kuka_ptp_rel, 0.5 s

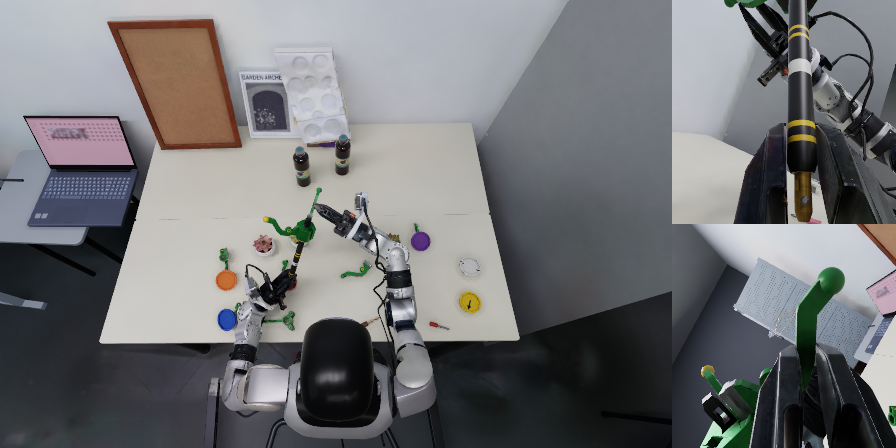R joints -65 -7 -7 27 89 53 6, 399 67 294, 41 87 28, 50 4 -86, 10. L joints -3 32 -4 2 -69 -10 -65, 267 132 169, 49 -67 56, -87 -38 30, 15. Camera -9 14 1030, 44 1 -90, 3 -100 1

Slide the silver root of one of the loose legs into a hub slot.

R: PTP_REL {A1 2.72, A2 1.11, A3 0.96, A4 -2.34, A5 -1.16, A6 -0.98, A7 0.74}
R: GRIP(0.0)
L: PTP_REL {A1 -0.04, A2 0.13, A3 0.08, A4 -0.10, A5 -0.12, A6 0.10, A7 0.04}
L: GRIP(0.0)
